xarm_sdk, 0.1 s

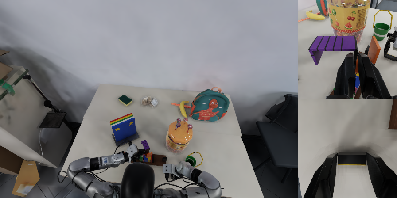R 179 -184 13, 0 26 -97, 100 -1 0, 36. L 255 -6 153, 46 -84 -28, -88 -48 1, 4. Camera -78 -38 1030, 64 3 -77, 8 -100 3
right.set_servo_cartesian([179.0, -184.4, 12.8, -179.9, -14.9, 89.6])
right.set_gripper_position(379)
left.set_servo_cartesian([254.6, -5.9, 153.4, 177.2, -73.6, -58.4])
left.set_gripper_position(39)

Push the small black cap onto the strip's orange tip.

right.set_servo_cartesian([178.1, -184.5, 24.3, -179.7, -14.8, 89.1])
right.set_gripper_position(0)
left.set_servo_cartesian([254.5, -5.9, 153.4, 177.2, -73.6, -58.4])
left.set_gripper_position(0)
